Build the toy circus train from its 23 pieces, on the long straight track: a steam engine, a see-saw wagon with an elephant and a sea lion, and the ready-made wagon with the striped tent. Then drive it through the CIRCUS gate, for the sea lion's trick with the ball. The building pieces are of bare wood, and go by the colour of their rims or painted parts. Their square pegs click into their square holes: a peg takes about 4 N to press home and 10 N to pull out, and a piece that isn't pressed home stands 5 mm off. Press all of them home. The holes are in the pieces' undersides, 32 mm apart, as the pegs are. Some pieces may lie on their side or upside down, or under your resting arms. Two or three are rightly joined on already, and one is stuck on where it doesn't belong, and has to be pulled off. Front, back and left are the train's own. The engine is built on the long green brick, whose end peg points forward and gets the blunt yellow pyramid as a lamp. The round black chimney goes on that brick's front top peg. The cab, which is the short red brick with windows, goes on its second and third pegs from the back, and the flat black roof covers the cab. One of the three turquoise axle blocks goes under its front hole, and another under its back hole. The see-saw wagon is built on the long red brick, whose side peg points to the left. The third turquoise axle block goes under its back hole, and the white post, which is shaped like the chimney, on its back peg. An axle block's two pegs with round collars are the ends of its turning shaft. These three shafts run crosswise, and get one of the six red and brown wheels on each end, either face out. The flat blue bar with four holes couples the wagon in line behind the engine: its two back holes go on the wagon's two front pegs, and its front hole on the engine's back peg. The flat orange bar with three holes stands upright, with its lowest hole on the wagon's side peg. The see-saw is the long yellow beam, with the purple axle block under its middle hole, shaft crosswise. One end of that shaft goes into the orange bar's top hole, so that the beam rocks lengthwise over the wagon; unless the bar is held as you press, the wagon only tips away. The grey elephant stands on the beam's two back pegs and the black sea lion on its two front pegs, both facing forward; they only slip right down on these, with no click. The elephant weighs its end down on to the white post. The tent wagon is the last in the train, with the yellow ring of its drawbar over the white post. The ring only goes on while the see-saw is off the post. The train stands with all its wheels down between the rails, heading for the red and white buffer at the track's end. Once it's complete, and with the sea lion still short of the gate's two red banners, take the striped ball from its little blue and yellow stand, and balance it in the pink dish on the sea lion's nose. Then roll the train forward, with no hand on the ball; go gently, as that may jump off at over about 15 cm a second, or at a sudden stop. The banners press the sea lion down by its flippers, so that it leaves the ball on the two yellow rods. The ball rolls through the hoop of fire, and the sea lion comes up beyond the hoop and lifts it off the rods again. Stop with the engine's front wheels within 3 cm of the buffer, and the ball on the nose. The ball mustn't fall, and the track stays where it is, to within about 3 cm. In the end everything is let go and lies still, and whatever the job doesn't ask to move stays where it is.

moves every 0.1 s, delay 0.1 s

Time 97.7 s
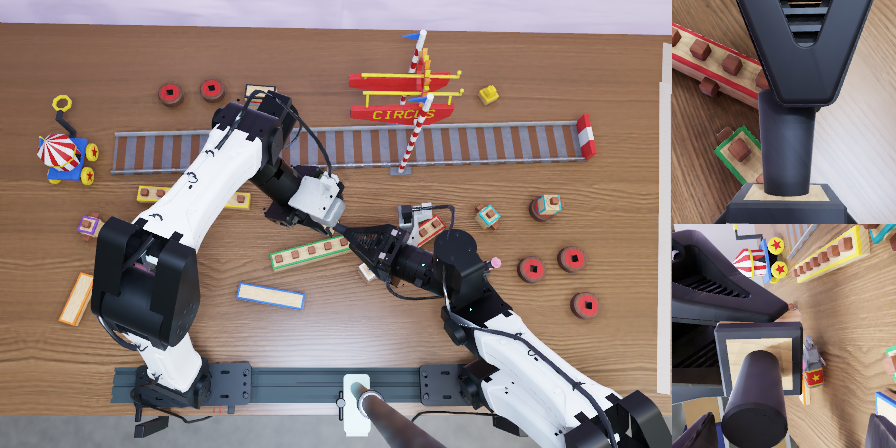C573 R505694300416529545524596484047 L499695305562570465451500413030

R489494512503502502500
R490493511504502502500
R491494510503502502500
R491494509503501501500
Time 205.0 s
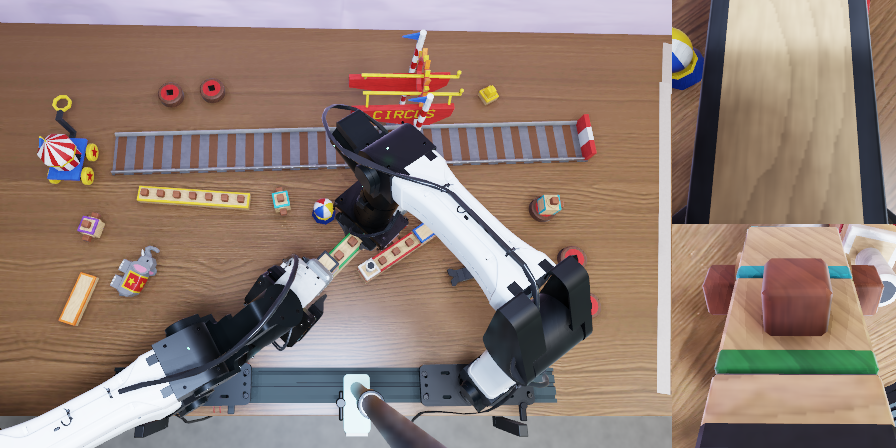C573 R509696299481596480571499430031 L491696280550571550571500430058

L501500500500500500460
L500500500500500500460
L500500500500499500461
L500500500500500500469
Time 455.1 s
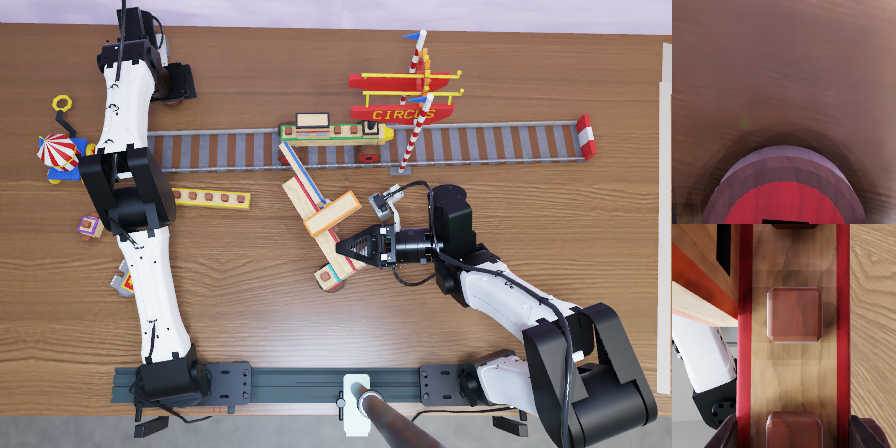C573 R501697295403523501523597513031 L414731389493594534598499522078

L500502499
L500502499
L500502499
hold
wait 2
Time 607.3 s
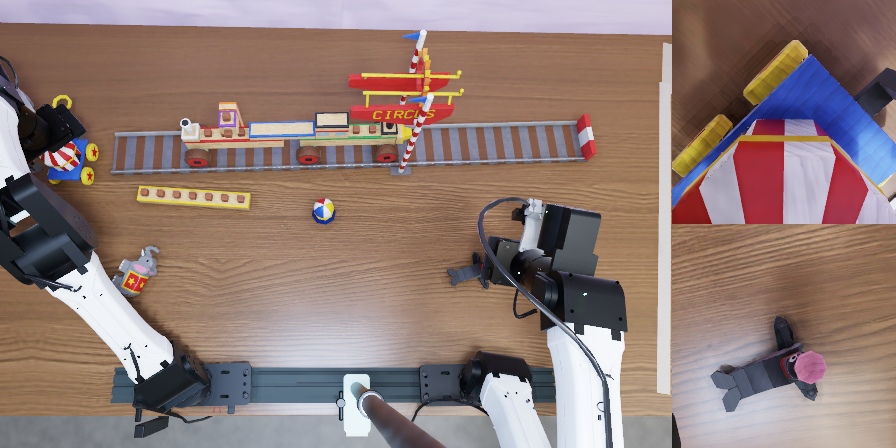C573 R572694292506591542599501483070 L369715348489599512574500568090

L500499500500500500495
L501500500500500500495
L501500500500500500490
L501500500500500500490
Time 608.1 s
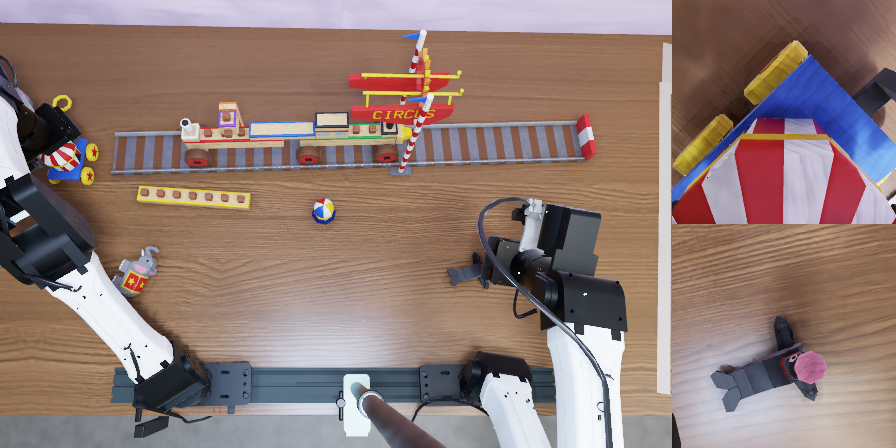C573 R572694292506591542599501483070 L369715348489599512574499568069

L501501500500500500490
L500500500500500500490
L500500499500500500490
L500501500500500500495
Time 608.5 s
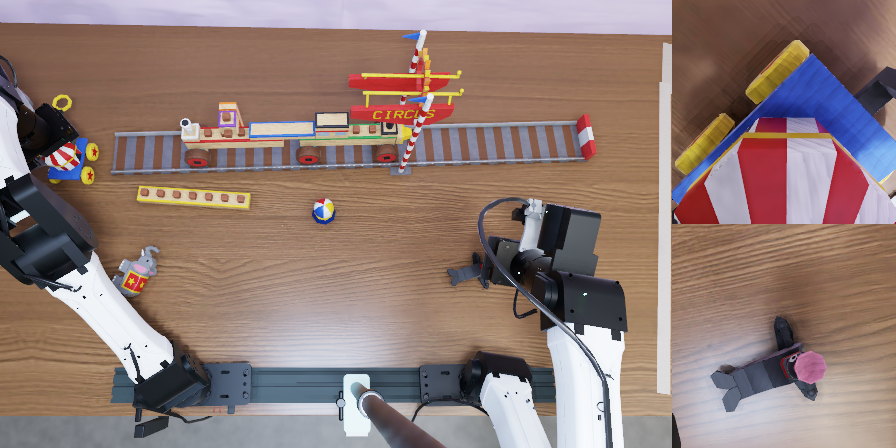C573 R572694292506591542599501483070 L369715348489599512574500568062

L500501500500500500495
L500500500500500500495
L500500500500500500505
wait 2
R491500504501499500500 L500490499
R481500507502497501500 L500481499
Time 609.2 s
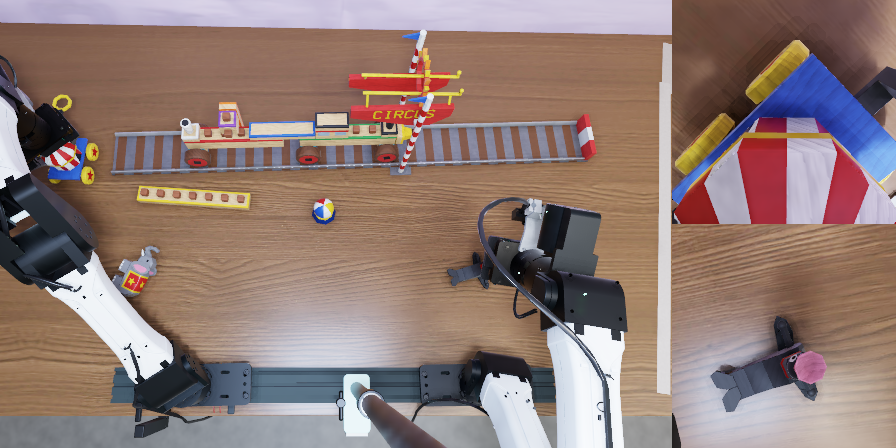C573 R572694292506591542599501483070 L369715348489599512574500568062

R470499513503496501500 L500470500502504502500
R465499517505497501500 L499461502506507504500
R473500516505499501500 L499465503507508505500
R473499518506500501500 L503462504508511506500
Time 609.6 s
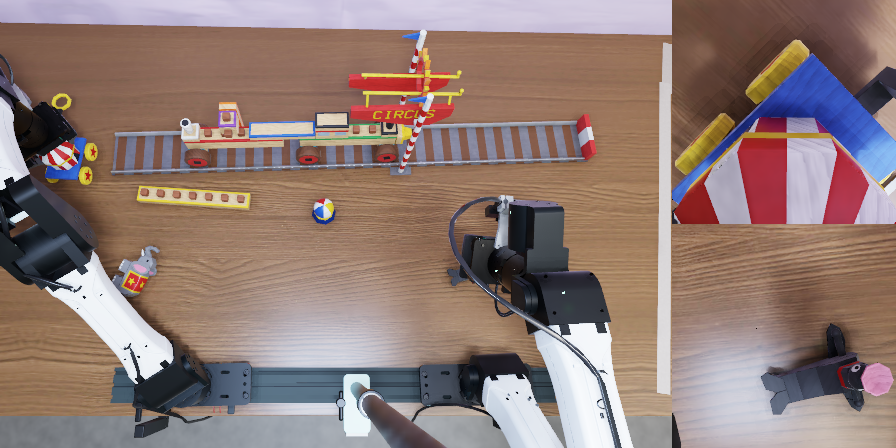C573 R561694295500590543600503493070 L370712347490599511576500565062

R472498519507501501500 L506458508511513508500
R465499521507498501500 L508457512512515509500
R475498518506500501500 L506462513512512508500
R476497520507501501500 L508465516512513508500
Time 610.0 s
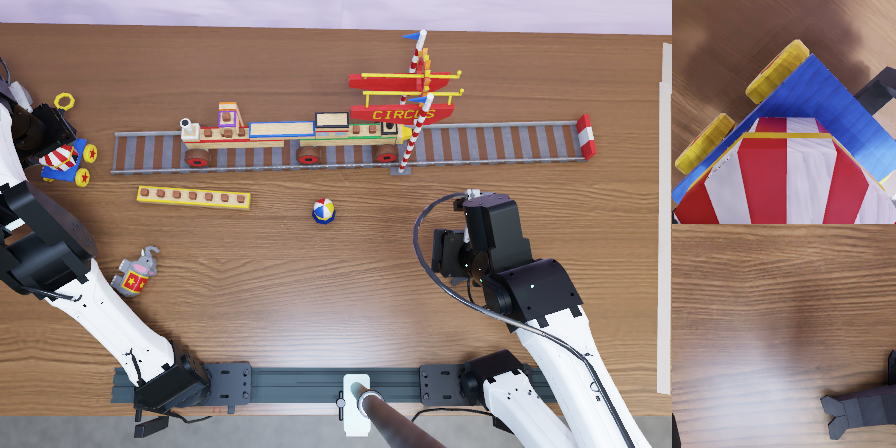C573 R549694298496589546600504500070 L371708345488598515582501557062

R472495522509499501500 L512469517512514508500
R463494525510497501500 L515470517512516508500
R472493522509498501500 L511469517512513508500
R472492523509499502500 L510467519513514508500
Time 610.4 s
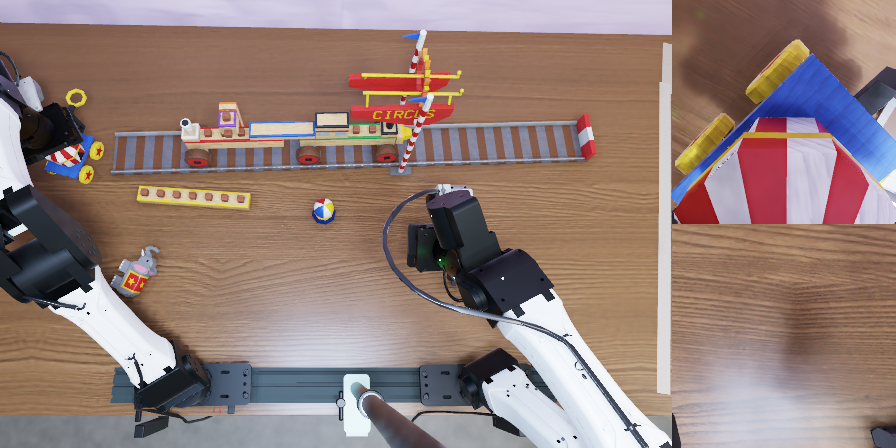C573 R539695302493587549600505506070 L376706346488597520589502546062

R469492524510498502500 L510467519513515509500
R461493525510495502500 L513468518512517509500
R470494521509496502500 L510469517511513508500
R470492522510497503500 L511468519512514508500
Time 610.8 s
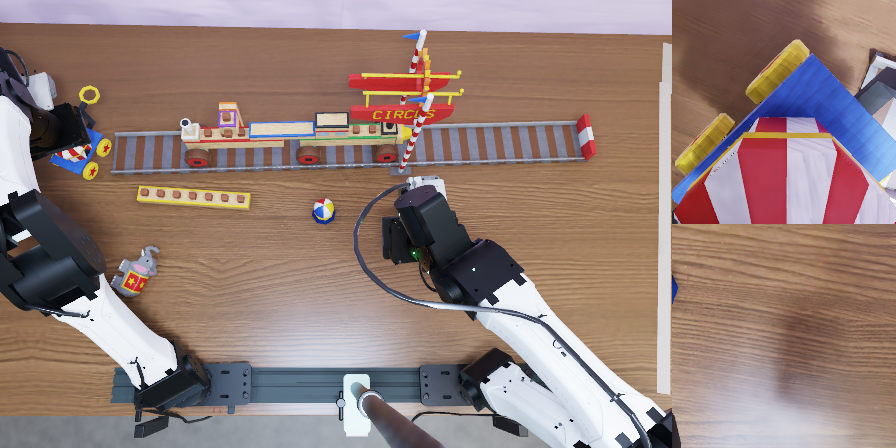C573 R529695307488584553599506513070 L380704348487596525594504534062

R467491523511496503500 L512469519512515508500
R458492525511494503500 L514469518511517508500
R468493521509496503500 L511469517511514507500
R468491522510496503500 L512468518511515507500
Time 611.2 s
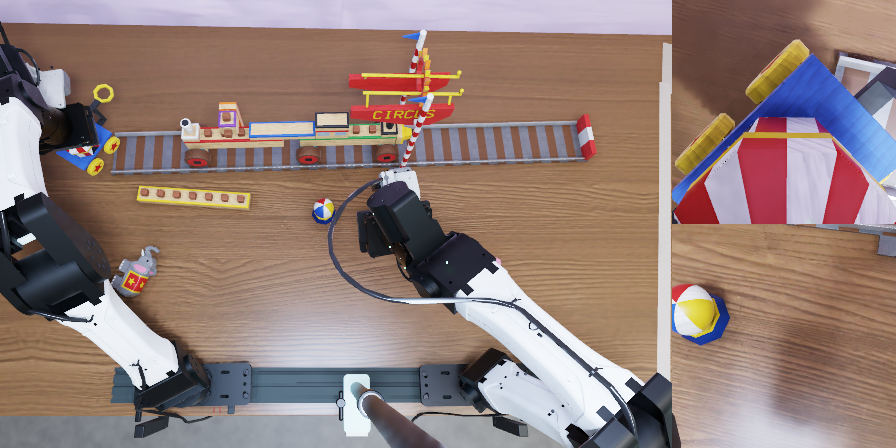C573 R519695311482580557598507520070 L384703350487595530597506522062

R465490523511495503500 L513469517510516507500
R457491525511492503500 L516469518509518507500
R467493521510494502500 L514470517509514506500
R467492521510494502500 L515470516508515506500
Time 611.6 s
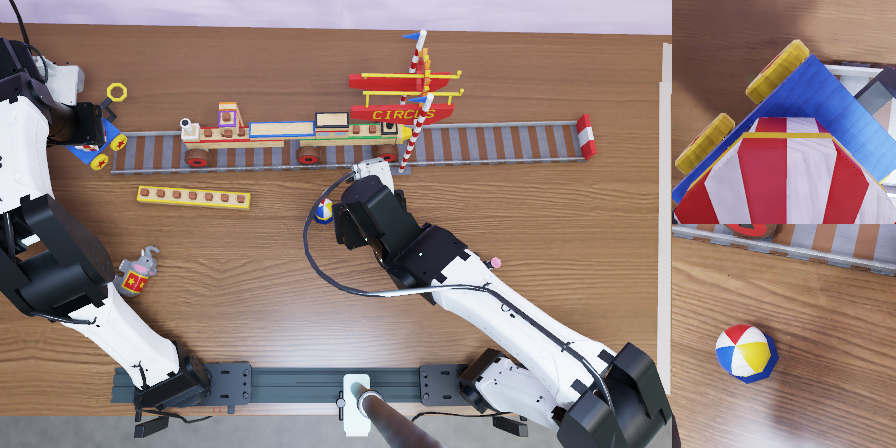C573 R508694316476576560596508527070 L388702352489594532599509508062

R463491522511493502500 L515469516508516506500
R455491524511491502500 L517468516507518506500
R466493520510493502500 L514468515508514505500
R466493519510494502500 L515467515507514504500
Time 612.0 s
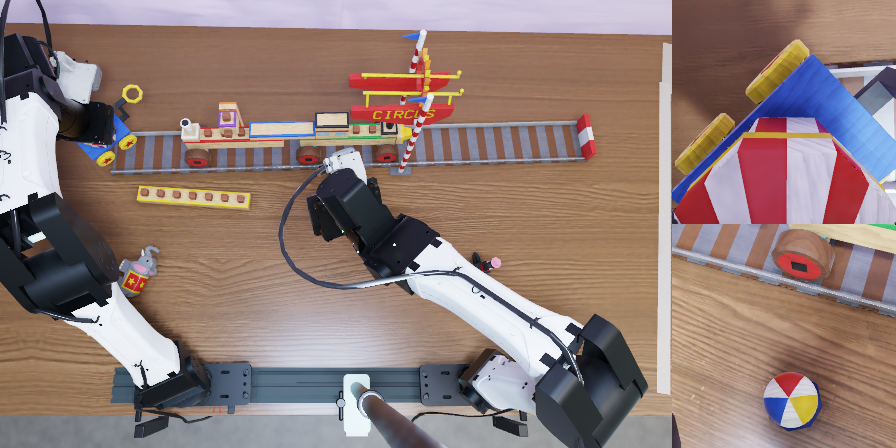C573 R498694320470572562593508535070 L392702353491594532599512494062

R463492520510493503500 L515466516506515504500
R454492522511491503500 L517465517505517504500
R464493518509493502500 L514470516505514503500
R464493517509493502500 L516479513502515501500
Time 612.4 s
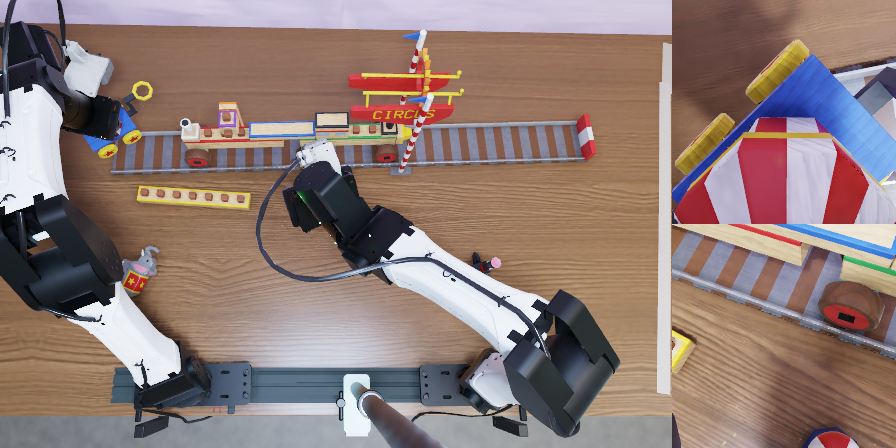C573 R487694325465568565590507542070 L396697356493594534597515481062

R461493518509492503500 L517487511499516500500
R453493521510491503500 L520489512498517500500
R463496515508492503500 L518492511499514500500
R463496514508492503500 L520492509498515499500
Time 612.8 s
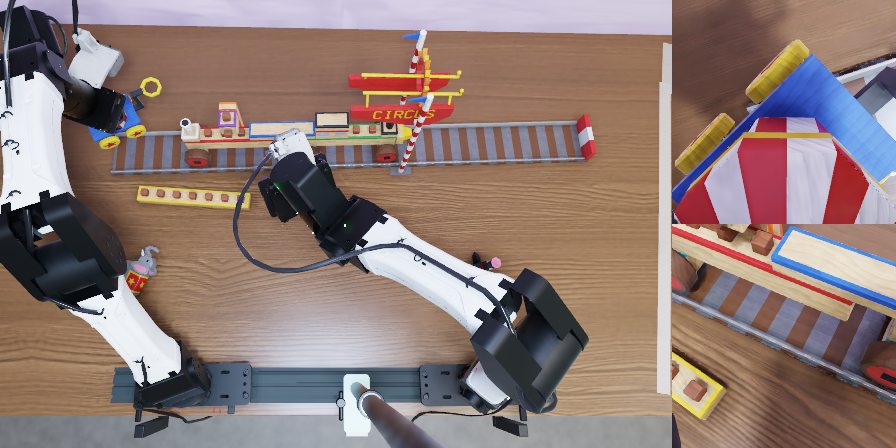C573 R476693330459563566587505549070 L400694358496595532594515468062

R461495515508492503500 L520491509497515499500
R453494520509491503500 L521490511496517499500
R463496514507493502500 L518492508498513499500
R464497513507493502500 L522495505496515498500
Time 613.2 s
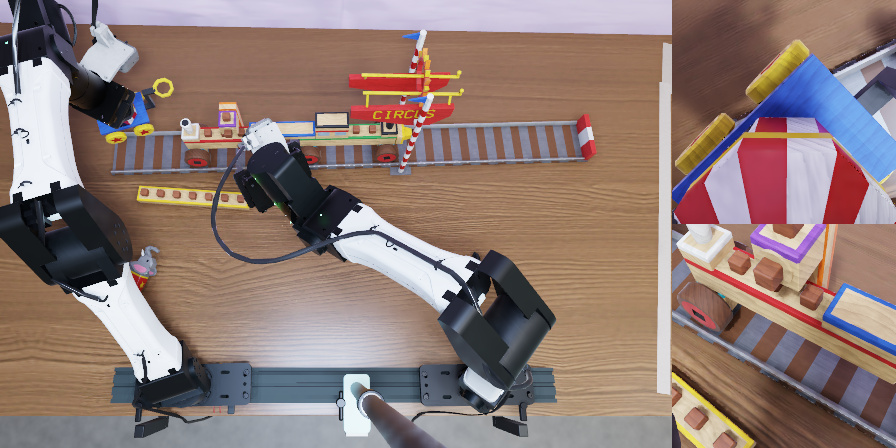C573 R465692335453558566583504555070 L404693360500596528588514455062

R462497513507493502500 L525496503494517497500
R462497514507493502500 L523495507495516497500
R463500513506493502500 L520504501493517496500
R468501510505494501500 L516512493491516495500
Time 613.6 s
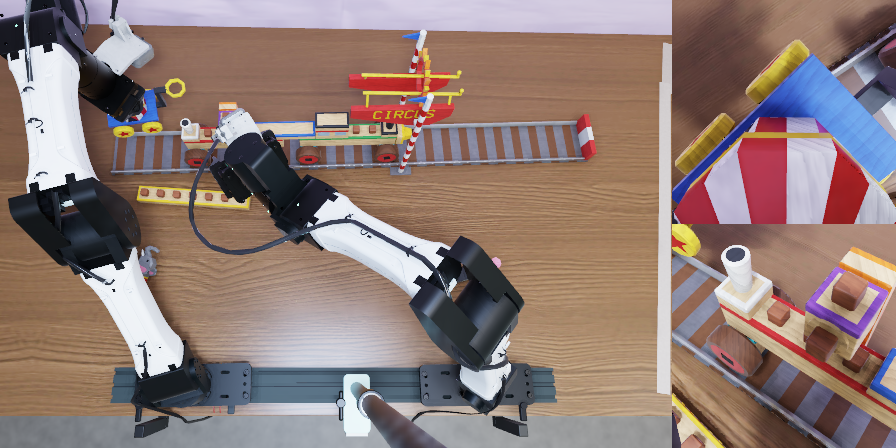C573 R455691338448554566580503560070 L409693362504597523581510443062

R473501510505495501500 L511512490491513496500
R478501507504496501500 L507512491494509496500
R482503504503497501500 L504509492497506497500
R484503504503497501500 L502507494499504497500
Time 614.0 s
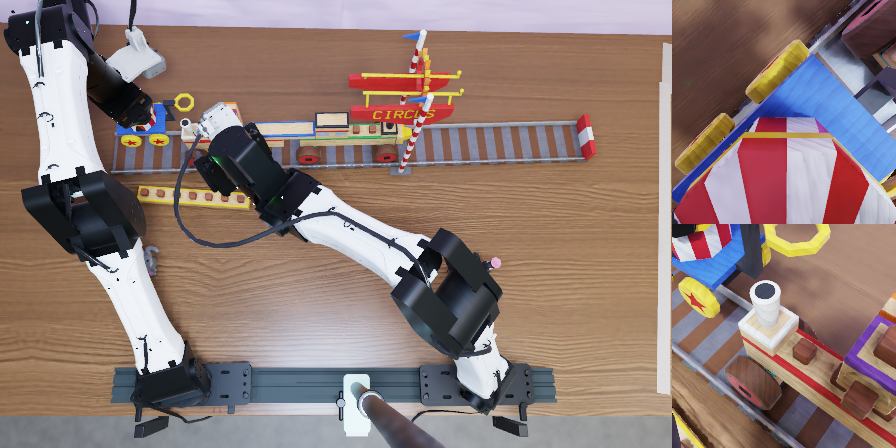C573 R449690341445552566577502563070 L411699360508599512574502433062

R486504503502498501500 L502503497501504497500
R488505503502498500500 L500493502504503498500
R490505502 L498490503506501498500
R492506501 L498490501506500498500
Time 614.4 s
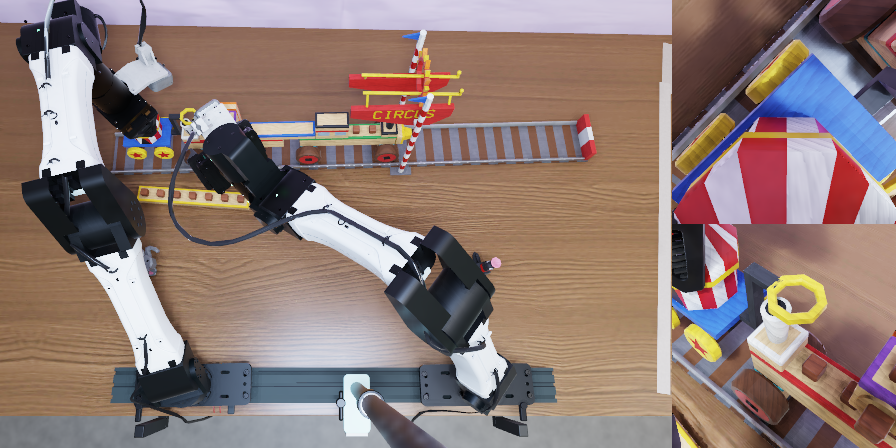C573 R446689342444551566577501564070 L411705357510599507572497431062

R493506501 L499491499505500498500
R494507501 L499486500506500499500
R494506501 L498484501505500501500
R496503500 L498484501504500500500
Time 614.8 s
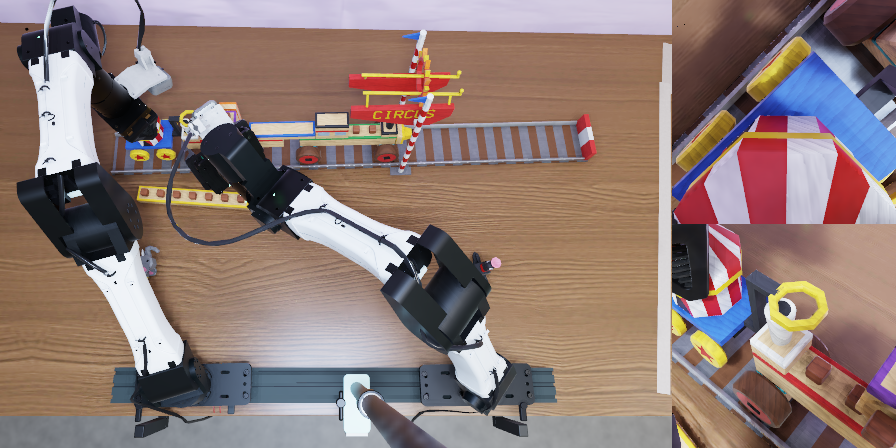C573 R445691342444551565576501565070 L411707357512599508573497431062

R497498501 L499484501504500500500
R498495501 L499484501504500500500
R500496501 L499484501504500500500
R500498501 L499484500504500500500
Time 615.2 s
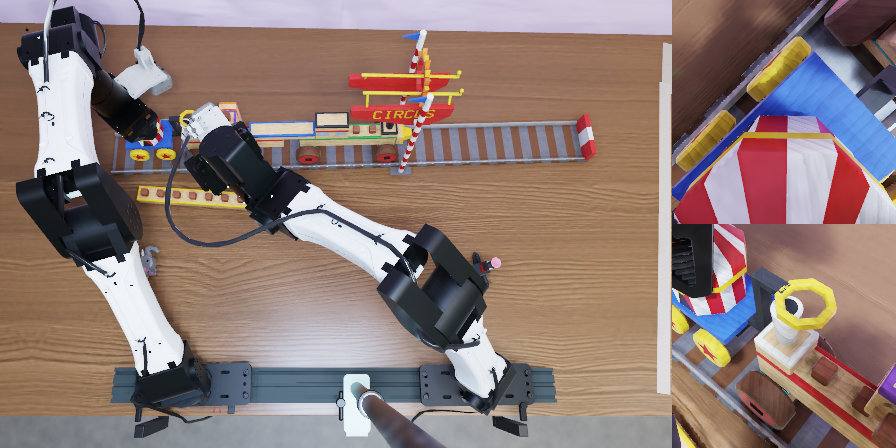C573 R444691342444551565576500565070 L411707357512599508573497431062

L499485500504500500500
L499486501503500500500
L500490501
L501495502
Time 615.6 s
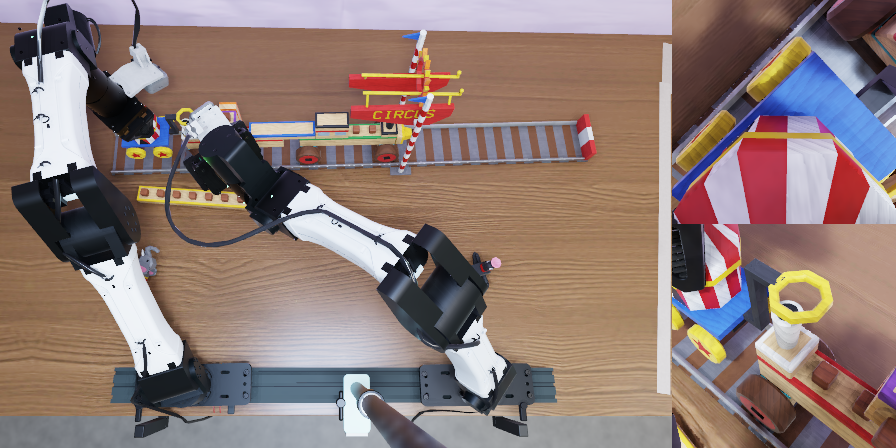C573 R444691342443550565576500565070 L410704357511599511573499431062

L502498501
L502498502
L502499502
L501499501
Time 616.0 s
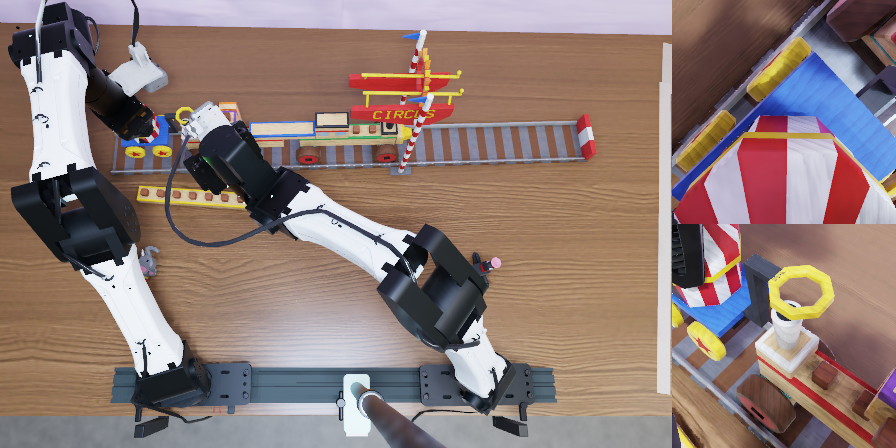C573 R444691342443550565576500565070 L410704357511599511573500431062

hold
L501502500
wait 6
L499504499
L499507498
L498510497
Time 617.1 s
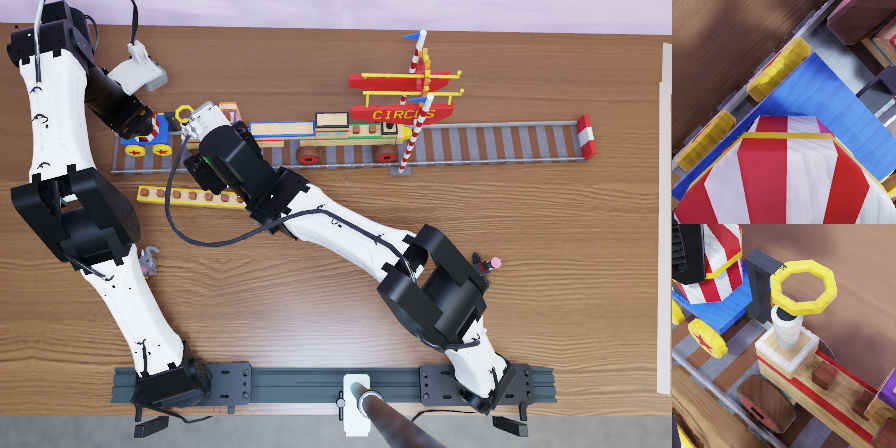C573 R444691342443550565576500565070 L410703357511599512573500431062

L498510495
L497507496
L496503497
L496499499
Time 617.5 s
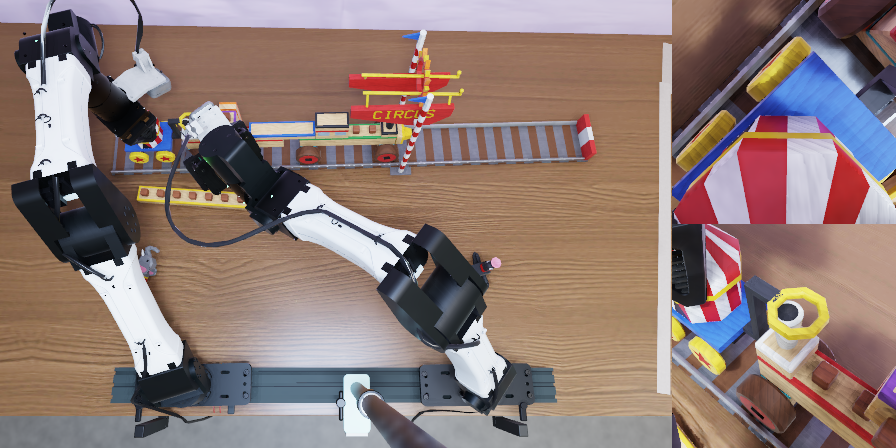C573 R444691342443550565576500565070 L411707356512599509572497431062

L496498499
L496498499
L497498498
L497498497
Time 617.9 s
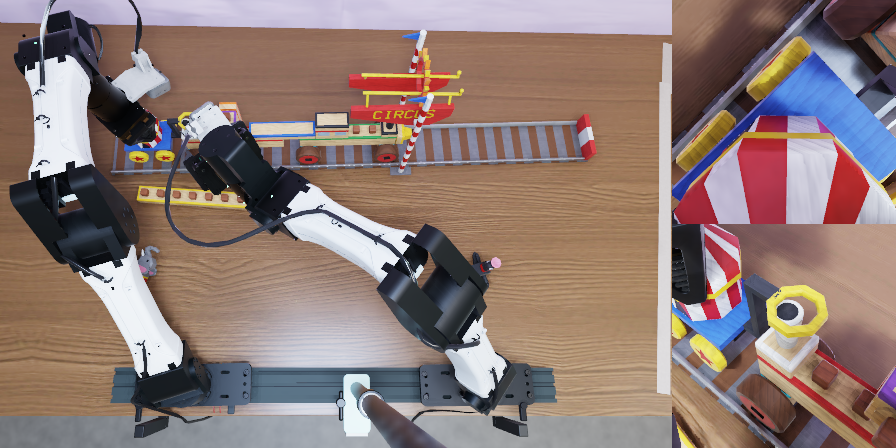C573 R444691342444550565576500565070 L410708356512599510572498431062

L497498497
L497498498
L498498499
hold
